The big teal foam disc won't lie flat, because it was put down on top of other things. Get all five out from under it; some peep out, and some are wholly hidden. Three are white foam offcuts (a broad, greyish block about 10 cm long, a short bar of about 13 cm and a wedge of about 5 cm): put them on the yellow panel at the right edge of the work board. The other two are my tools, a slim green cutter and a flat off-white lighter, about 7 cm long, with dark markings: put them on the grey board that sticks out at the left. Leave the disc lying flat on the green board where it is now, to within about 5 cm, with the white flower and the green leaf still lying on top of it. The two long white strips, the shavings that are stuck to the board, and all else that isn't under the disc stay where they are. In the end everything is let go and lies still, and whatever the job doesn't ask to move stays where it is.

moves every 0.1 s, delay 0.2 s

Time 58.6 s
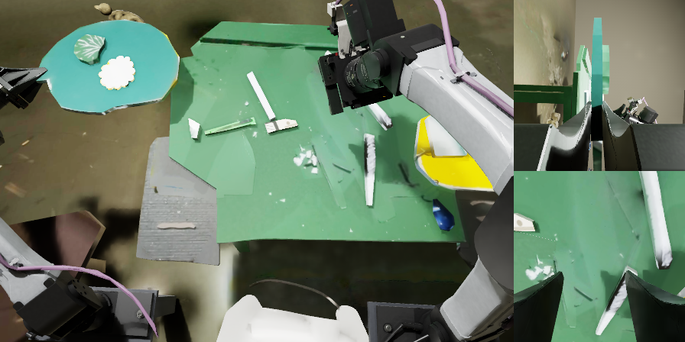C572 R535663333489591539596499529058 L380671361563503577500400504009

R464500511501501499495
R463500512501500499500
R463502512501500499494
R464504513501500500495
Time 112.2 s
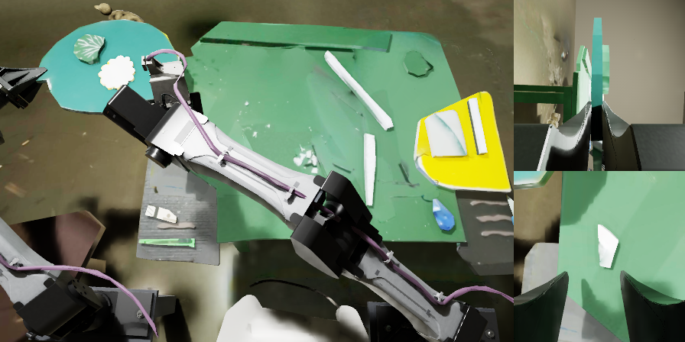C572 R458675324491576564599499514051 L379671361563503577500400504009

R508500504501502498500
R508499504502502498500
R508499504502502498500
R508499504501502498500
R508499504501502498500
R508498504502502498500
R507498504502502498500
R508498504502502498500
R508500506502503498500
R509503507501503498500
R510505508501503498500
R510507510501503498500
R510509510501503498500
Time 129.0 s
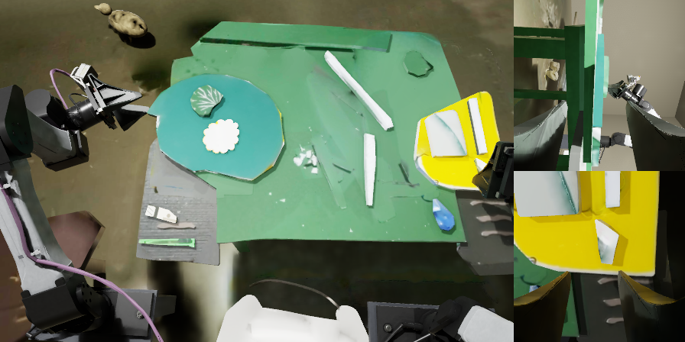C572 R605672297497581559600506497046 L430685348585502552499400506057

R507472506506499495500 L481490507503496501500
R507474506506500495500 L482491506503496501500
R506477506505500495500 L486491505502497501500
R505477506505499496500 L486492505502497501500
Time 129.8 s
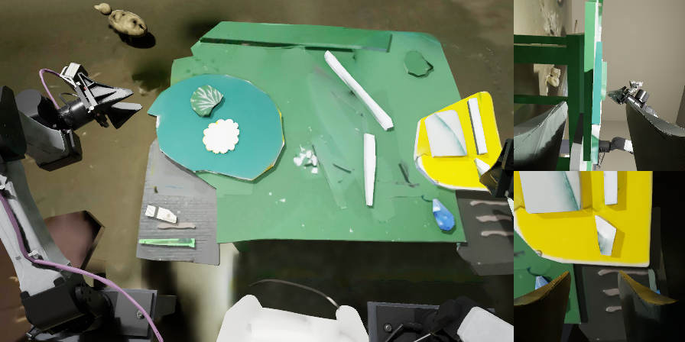C572 R606667296498581559600505497046 L425684350583502555500400505057

R504482506505500496500 L491492503
R504482506505500496500 L491492503
R504482506505499496500 L491492503
R504482506505499496500 L491492503
R505482507505499496500 L492492503
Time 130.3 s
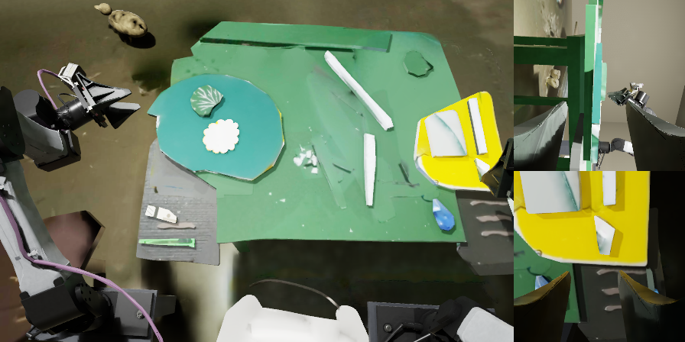C572 R606667296498581559600505497046 L425684350583502556500400505057

R505483507505500496500 L495492503
R504483506505500496500 L498492503
R504484506505500496500 L499493502
R504484506505499496500 L500494502
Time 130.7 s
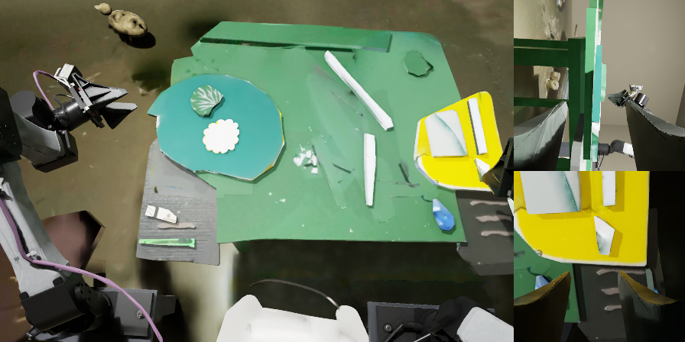C572 R606667296498580559600505497046 L423684350582502557499400505057

R504484506505499496500 L500497501
R504484506505499496500
R504484506505500496500
R504484506505500496500
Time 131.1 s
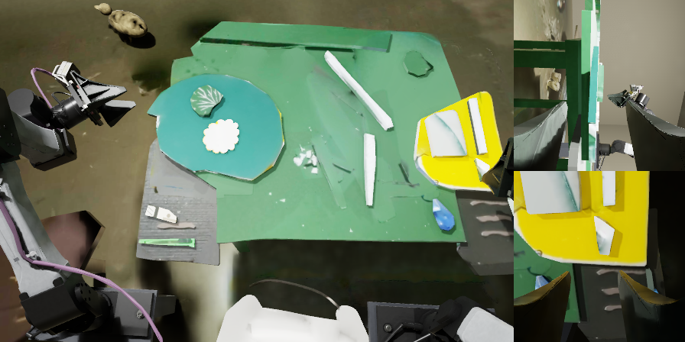C572 R606667296498580559600505497046 L423683351582502557500400503057

R504485505504500497500
R504487505504499497500
R503488505504499497500
R503489504503500497500
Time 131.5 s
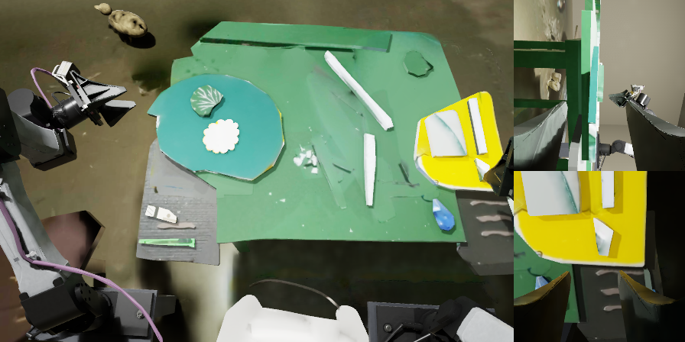C572 R607665296499580560600504497046 L423683351582502557500400503057

R502489504503500498500
R503489504503500498500
R503489504503500497500
R503489504503500497500
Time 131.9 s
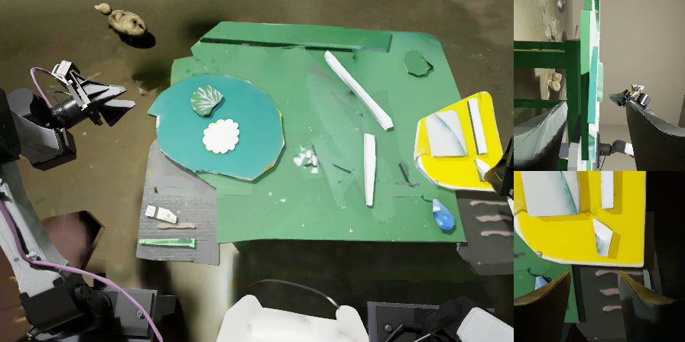C572 R607665297499580561600504497046 L423682351582502557500400503057

R502490504503500497500
R502490504503500497500
R502490504503500498500
R502490503503500498500
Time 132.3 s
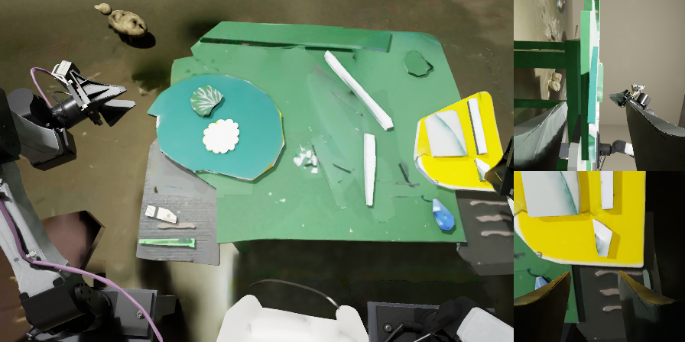C572 R607665297499580561600504497046 L423682351582502557500400503057

R502490504503500497500
R502490504503500497500
R502490504503500498500
R502490503503500498500
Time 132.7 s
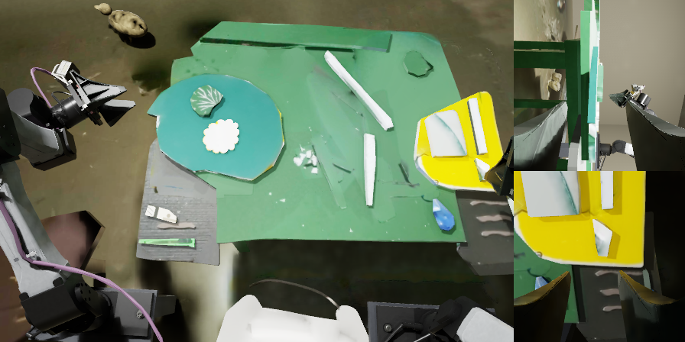C572 R607665297499580561600504497046 L423682351582502557500400503057

R502490504503500497500
R502490504503500497500
R502490504503500498500
R502490504503500498500
done
